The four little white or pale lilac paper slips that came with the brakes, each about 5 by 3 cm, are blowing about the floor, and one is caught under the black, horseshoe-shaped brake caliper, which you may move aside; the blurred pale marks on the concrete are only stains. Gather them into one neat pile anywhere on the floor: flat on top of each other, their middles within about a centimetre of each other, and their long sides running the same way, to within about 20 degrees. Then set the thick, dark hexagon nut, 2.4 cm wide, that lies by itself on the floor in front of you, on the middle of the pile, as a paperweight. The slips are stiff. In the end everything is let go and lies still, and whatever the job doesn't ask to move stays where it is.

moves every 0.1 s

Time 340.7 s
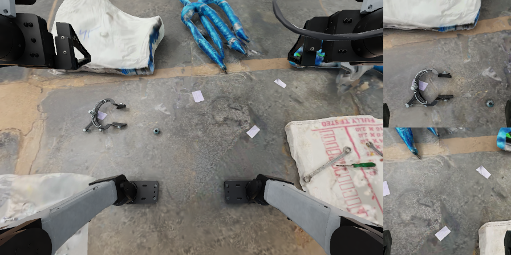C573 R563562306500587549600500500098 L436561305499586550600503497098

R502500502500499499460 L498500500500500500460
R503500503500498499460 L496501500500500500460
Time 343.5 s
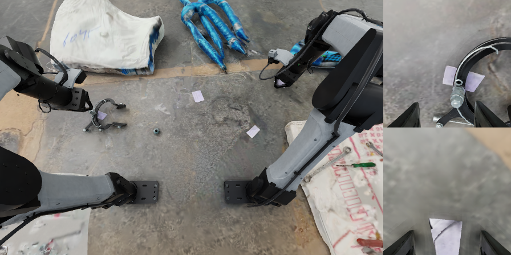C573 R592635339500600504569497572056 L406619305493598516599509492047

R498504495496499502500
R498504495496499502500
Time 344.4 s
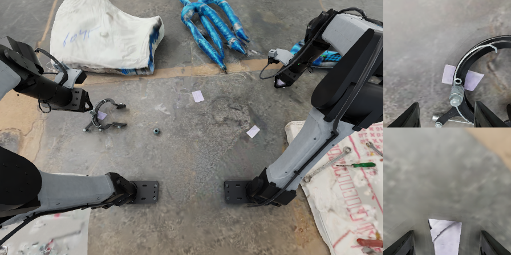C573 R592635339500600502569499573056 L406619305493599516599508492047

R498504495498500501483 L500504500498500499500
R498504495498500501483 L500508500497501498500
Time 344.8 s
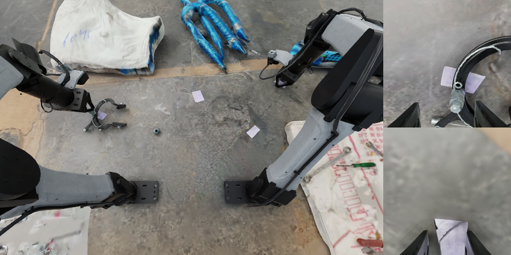C573 R591635338498600500568501573029 L406622305495599512599506491047

R503502500500500499482 L504526495492502495500
R501503501500500500490 L505526494491502495500
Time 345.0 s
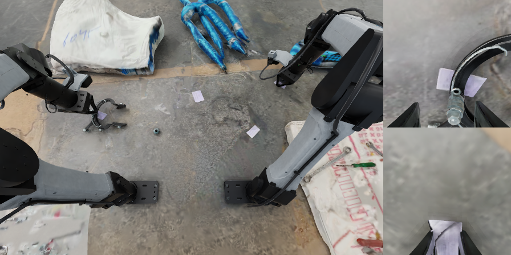C573 R591635338498600500568501573023 L407627304498600507599502490047

R501498501501500499477 L505522494493501495500
R501493501502500499478 L504518494494501496500
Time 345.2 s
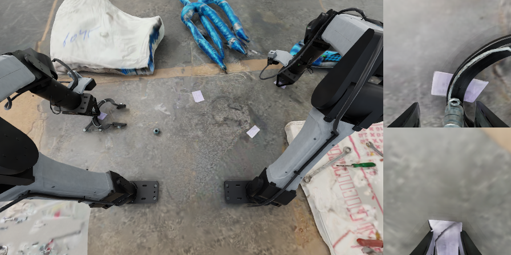C573 R591635338498600500568501573022 L407630303501600503599500490047

R499477501506500498478 L503511496496501497492
R497461501509501496490 L503508497497501498492
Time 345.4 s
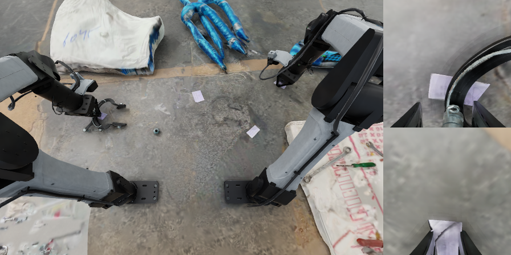C573 R591635337498600500568501573022 L407632303502600501599498489041

R478454499510504497490 L502505497498500499479
R462448502512507497490 L501502498499500499483
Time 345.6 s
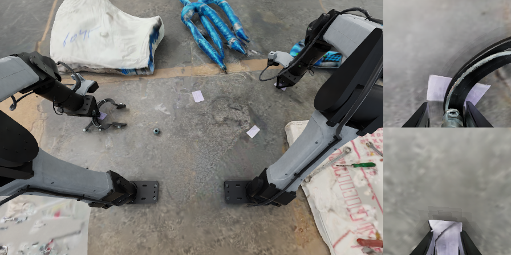C573 R588632334499600500570501572022 L408633302503600500599497489027

R439454502510510498490 L501501498500500499478
R423465501508513499490 L500502498499500500486
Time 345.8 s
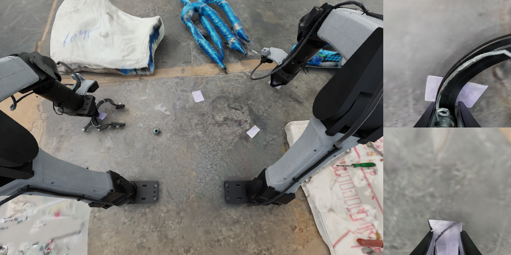C573 R581628333499600501571499571022 L408633303503600500599497489018

R417476499507516500490 L500497498499500500482
R418481496506519500490 L500493497499500500484
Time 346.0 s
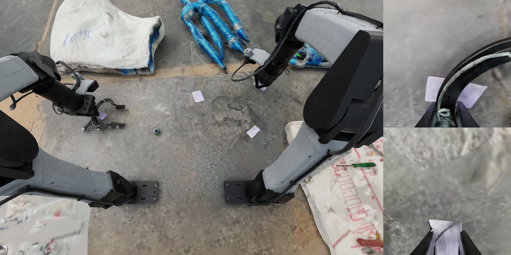C573 R562627330499600498574502568022 L408632303504600501599496489017

R420479499508521500490 L500482497499500500484
R420477502511523501490 L500471497499500501484
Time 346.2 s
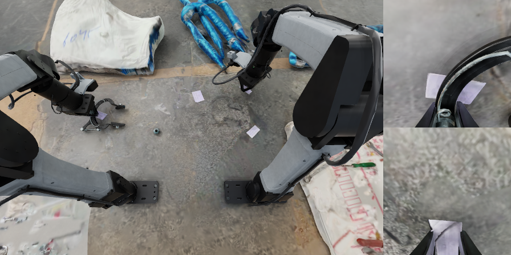C573 R548627327500600497578502563022 L408631303503600500599497489016

R418477502512523502490 L502473494
R417477502512524503490 L505477490
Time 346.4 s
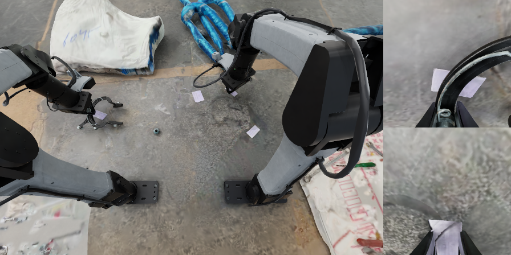C573 R535627325501600497582501557022 L407628303503600499599497489016

R418481503512523503490 L514483472501499500490
R419483504511523504490 L521486458502499500490
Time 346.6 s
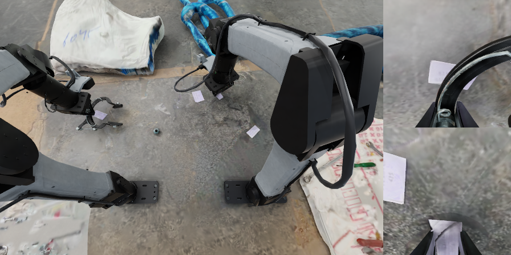C573 R521627321501600498586500551022 L409626300502600499599498489016

R437492509509520503490 L527490444502498500490
R452502514507518502490 L527492442504498501490
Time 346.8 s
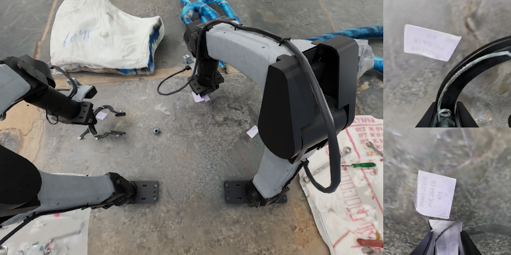C573 R512627320501600499588500547022 L412625293502600500599498490016

R474508515504514501490 L520497456504498501490
R487507517504510501490 L515502469503499501490
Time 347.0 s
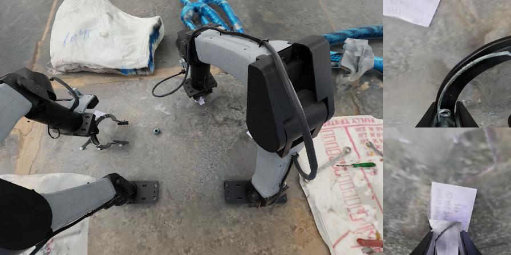C573 R508631319503600496591499541022 L416625284501600501600499491016

R491498519506506502490 L508508485
R491492520508504503490 L504513493
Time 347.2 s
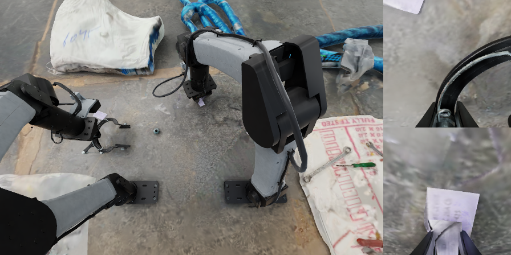C573 R508634319504600493593499538022 L418626280501600501600499491016

R491490520509503503490 L501511497
R491490519508502503490 L499508500
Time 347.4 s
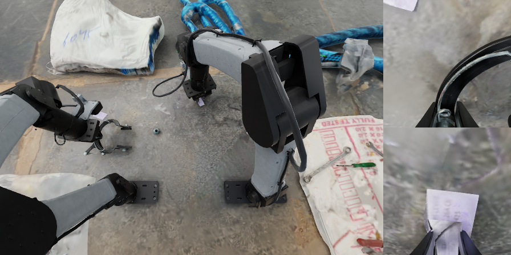C573 R508634319504600493593499537022 L418628280501600501600499491016

R491490519508501503490 L500506500
R492490520508501503490 L501505499
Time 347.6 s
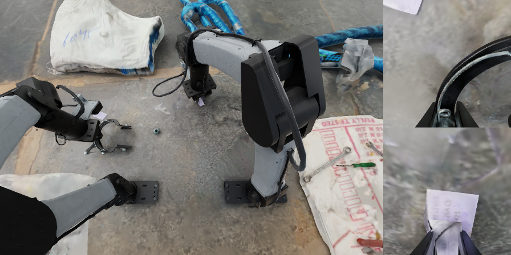C573 R508634319504600493593499537022 L418628281500600502600500491016

R492490519509501503490 L502504498
R491490519509501503490 L502503497
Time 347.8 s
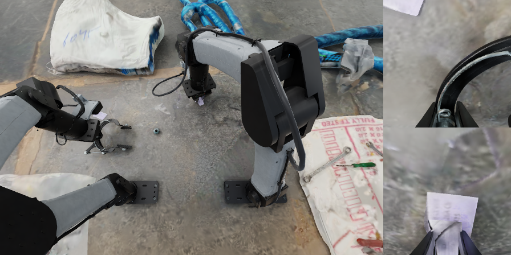C573 R508634320504600495593498537022 L417629281500600503600500491016

R492491517508501503490 L502503497
R495491513506501502490 L502503496
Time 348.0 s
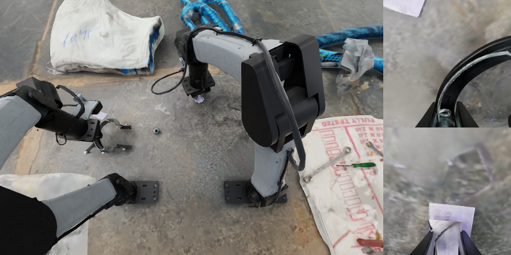C573 R506633323502600499593498536022 L417629281500600503600500491016

R498494507503501501490 L503503496
R499496502 L502502496
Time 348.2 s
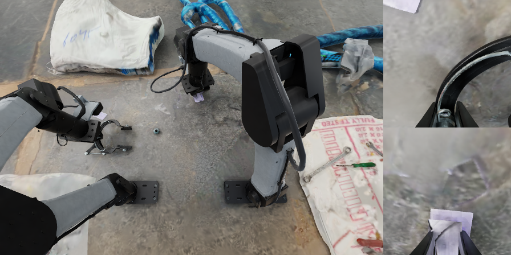C573 R506632324502600500593498536022 L418629280500600502600500491016

R500497499 L502500498
R500498499
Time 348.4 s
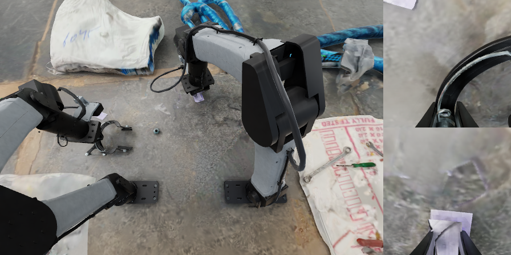C573 R506632324502600501593498536022 L418630280501600502600500492016

R501498498
R501498498 L501498501
R501498498 L501498501
R501499498
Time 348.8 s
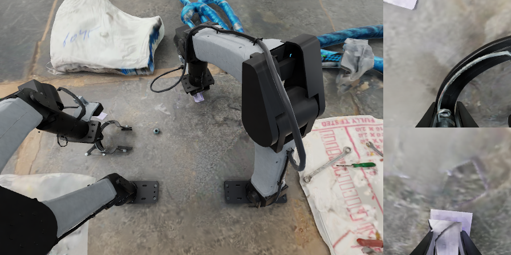C573 R506632324502600501593498535022 L418630280500600502600500492016

R501499498
hold
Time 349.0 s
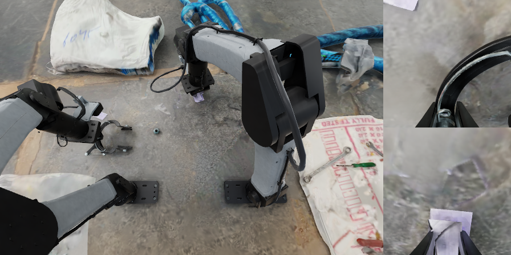C573 R506632324502600500593498535022 L418629280500600503600500492016

hold
hold
R500501499500499500518 L500502500499500499514
